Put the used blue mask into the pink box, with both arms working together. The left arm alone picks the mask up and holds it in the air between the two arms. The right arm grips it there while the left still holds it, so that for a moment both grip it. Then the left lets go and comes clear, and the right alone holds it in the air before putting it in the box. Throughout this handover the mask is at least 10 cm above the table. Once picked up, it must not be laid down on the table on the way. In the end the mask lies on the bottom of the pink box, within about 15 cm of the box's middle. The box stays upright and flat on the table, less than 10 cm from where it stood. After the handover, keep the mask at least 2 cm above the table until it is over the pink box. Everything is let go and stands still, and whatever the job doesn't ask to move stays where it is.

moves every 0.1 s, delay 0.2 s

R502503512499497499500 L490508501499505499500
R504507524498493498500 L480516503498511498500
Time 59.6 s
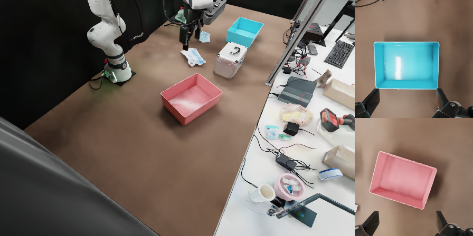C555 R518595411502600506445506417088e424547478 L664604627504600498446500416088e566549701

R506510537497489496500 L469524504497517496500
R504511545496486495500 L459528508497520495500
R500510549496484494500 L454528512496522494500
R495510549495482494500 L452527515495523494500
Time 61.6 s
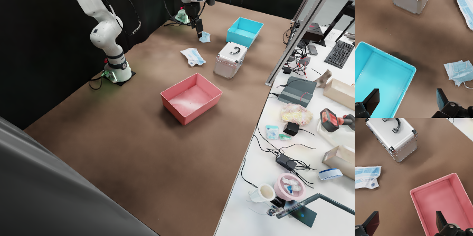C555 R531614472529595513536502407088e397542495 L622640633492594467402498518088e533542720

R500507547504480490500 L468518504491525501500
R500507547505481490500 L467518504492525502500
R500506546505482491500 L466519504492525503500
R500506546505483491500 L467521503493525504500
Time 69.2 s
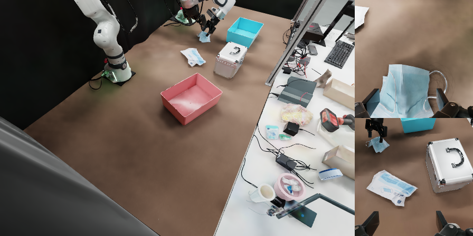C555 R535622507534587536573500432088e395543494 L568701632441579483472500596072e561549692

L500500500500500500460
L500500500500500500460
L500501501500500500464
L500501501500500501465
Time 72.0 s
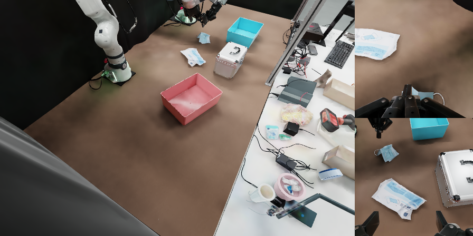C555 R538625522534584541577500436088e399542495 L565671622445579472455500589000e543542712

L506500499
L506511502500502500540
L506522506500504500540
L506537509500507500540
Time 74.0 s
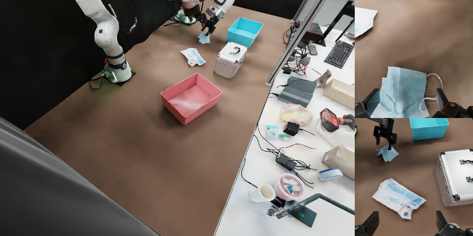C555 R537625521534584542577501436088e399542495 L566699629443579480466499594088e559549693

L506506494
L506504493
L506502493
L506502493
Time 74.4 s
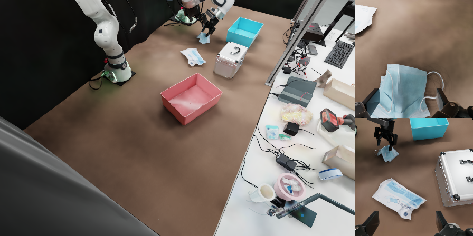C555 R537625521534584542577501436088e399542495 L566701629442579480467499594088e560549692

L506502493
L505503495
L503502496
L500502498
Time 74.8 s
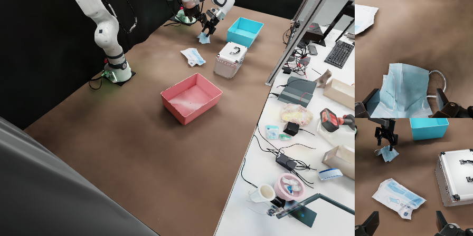C555 R537625521534584542577501436088e399542495 L568701628443579479466500594088e561550691

hold
L498499500
L498497500
L498497500
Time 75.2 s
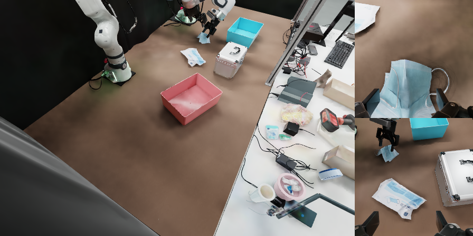C555 R537625521534584542577501436088e399542495 L568702627442579479467500594088e562551690

L499497500
L499497501
L499497501
L499497501
L499497501
L499498501
L500498500500500500460
L500498500500500500460
L500498501500500500460
L500499501500500500460
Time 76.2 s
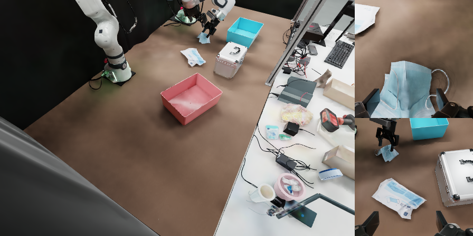C555 R537625521534585542577501436088e399542495 L568702627442579479467500594064e562550690

L500499501500500500460
L500500501500500500460
L500501501500500499465
L499501501501500499466
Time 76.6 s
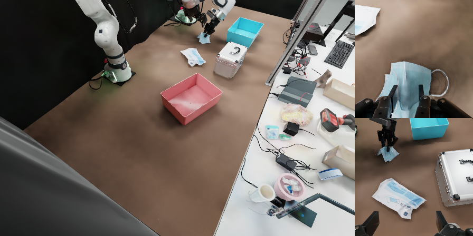C555 R537625521534585542577501436088e399542495 L568701627442578479467500594034e562550691

L499501501501500499467
L500501502501500499467
hold
L500501502
L500501502
L500501502
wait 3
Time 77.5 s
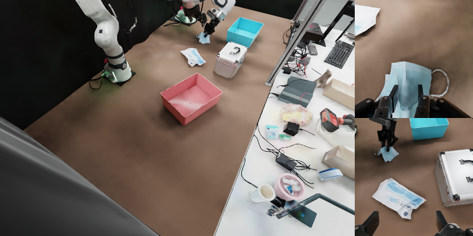C555 R537625521534585542577501436088e399542495 L568701627442579479466500594033e562550691

hold
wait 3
R501502505 L500487500
R503505509 L500473500
R504507512501499499500 L499459498500498501490
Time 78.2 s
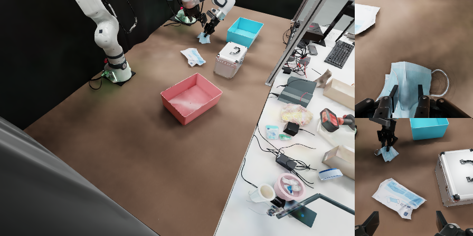C555 R537625522533585542577501436088e399542495 L568700627443579480466500594033e560549693

R506509514 L497448497499496501490
R508511513501499499500 L496449498499495501490
R511514514501499499500 L495449495499494501490
R513518515502499498500 L494451491499492502490
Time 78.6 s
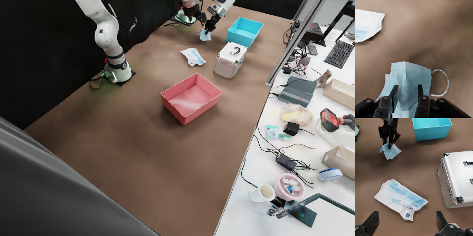C555 R537626525533585542578501438088e399542495 L569690625444580478464500593033e555546698

R514518516502499498500 L494456488499492502490
R516520518503498498500 L493460479499491502490
R516520519503497497500 L491463472499491502490
R516519518503497497500 L490467468499491502490
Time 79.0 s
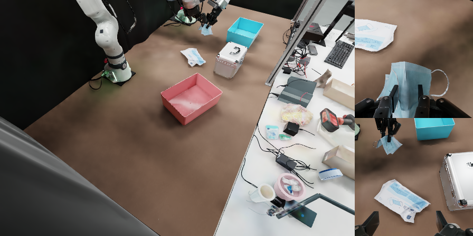C555 R537629528532585542579501439088e402542495 L568677622447580473456500590033e547543707

R517519518503497496500 L489471459498489503490
R518520518504497496500 L490474451497488503490
R518519518504497496500 L492478449497488503490
R518520517504497497500 L493483445497488502490
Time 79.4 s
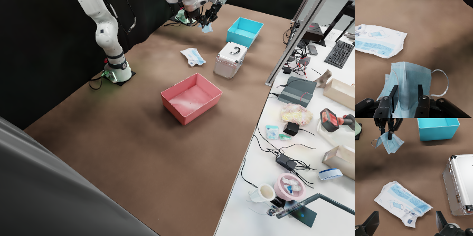C555 R539634532531584545581501441088e406543496 L564668613450581468446500584033e542542711

R518520517503497497500 L493486443498487503490
R519519517503497497500 L494489443498487503490
R520519518504497497500 L494493441498487503490
R520520518504497496500 L494496439498487504490
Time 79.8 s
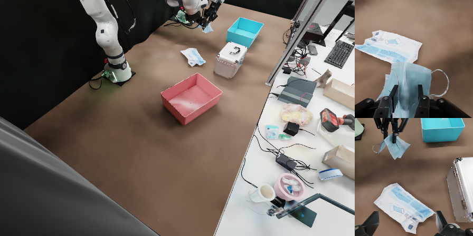C555 R540638535531583546582501443088e409543496 L562663602455581462437501577033e540542710

R520520517504497496500 L494498440498488504490
R520521516503498497500 L494499438498488504490
R520521516503498497500 L494499437498488504490
R520519515503498497500 L494499438498489504490
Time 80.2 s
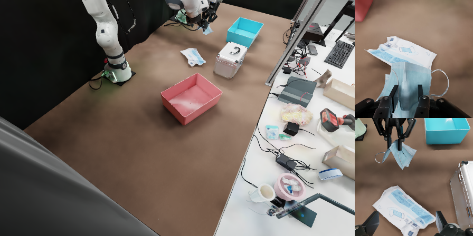C555 R542642539530582549584502446088e414544497 L559661589461581456428502569033e541543706

R519519515503498497500 L493499437498489504490
R519520515503499497500 L493499437498490505490
R518518514503499497500 L494500441499491505490
R518518513503499497500 L496501446499492504490
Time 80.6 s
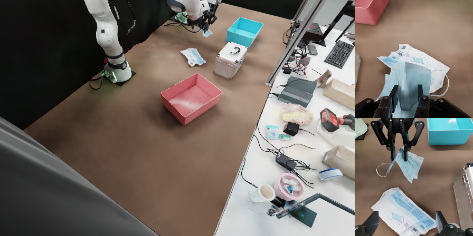C555 R544647542529581551585502448088e418545498 L557659575466581452420503561033e544544700

R517517512503500497500 L498503452499493504490
R517515510502500497500 L500504458500495503490
R515513509502500497500 L501506466500497502490
R515513509502500497500 L502506469500497502490
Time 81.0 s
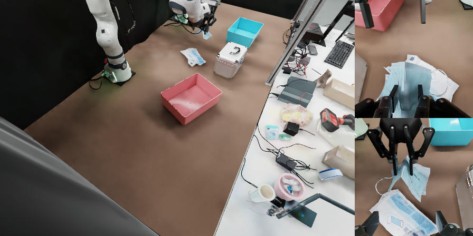C555 R546650545529581552586502449088e422545499 L554657564468579448416502554033e546546694

R515513509502501497500 L502506472500498502490
R515513509502501497500 L502506474
R514512508502501498500 L502507477
R514513508502501498500 L503507480
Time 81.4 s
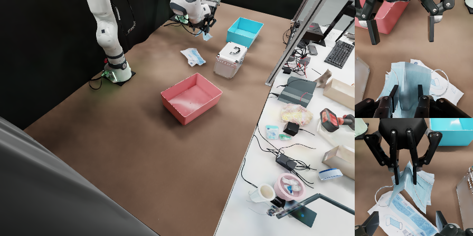C555 R547652546529581552586502449088e424546500 L553657559469579448415502552033e547547691

R514513508502501498500 L503508483
R514512508502501497500 L504508485
R513512508502501497500 L504508487
R513512508502501497500 L504508487
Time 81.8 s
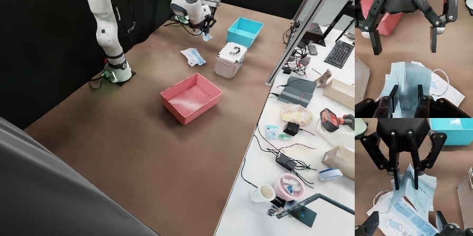C555 R548653547529581552586502449088e426547500 L553657558469579448415501552033e547548690

R512511506502501498500 L504508487
R512509505502501498500 L504508488
R512508504502501498500 L503507491
R511507504502501497500 L503504495
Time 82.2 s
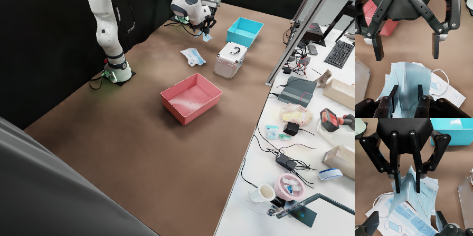C555 R548655548529581552586502449088e427547501 L553658556468579448415501552033e548548688

R511507504502501497500 L502501499
R509507503 L502498502
R507506501 L501497503
R505503500 L500497504
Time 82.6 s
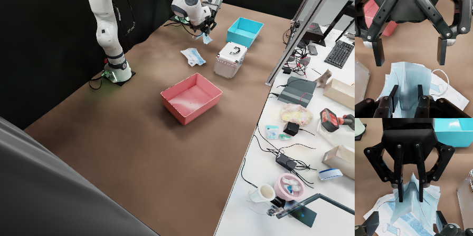C555 R550656549531579552586501449088e428548501 L554659554468579448415500552033e550550685

R502499499 L500497504
R500497499 L500497504
R499497499 L500497504
R498498499 L499498504
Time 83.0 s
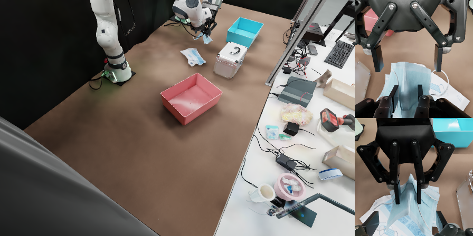C555 R551657549532579553586500448088e430548501 L554659554468579448415500552033e550550685

R497498500 L499499504
R497498500 L498500505
R497498500 L498502505
R497498499 L498502505
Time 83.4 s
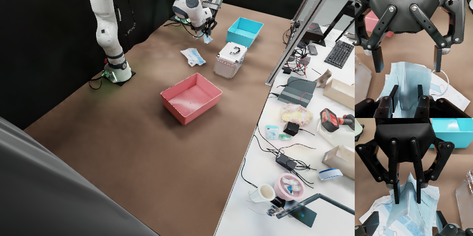C555 R552657549532579553586500448088e430548501 L555658554468579447415500552033e550550686

R497498499 L498502504
R497498499 L499500502
R497498499
R497498499
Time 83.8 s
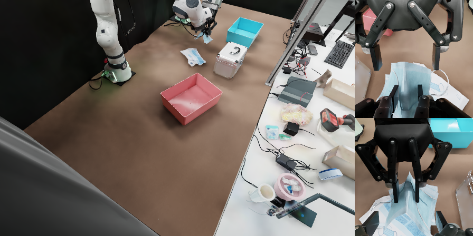C555 R552657549532579553586500448088e430548501 L554659555468579448415500552033e549549686

R497499499
R497499499
R497500499
R496501499
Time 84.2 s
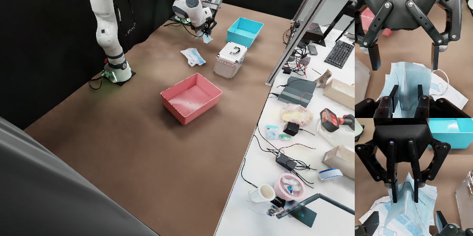C555 R552656549532579553586500448088e430548501 L554659555468579448415500552032e549549686

R497501499
R498501500
hold
hold
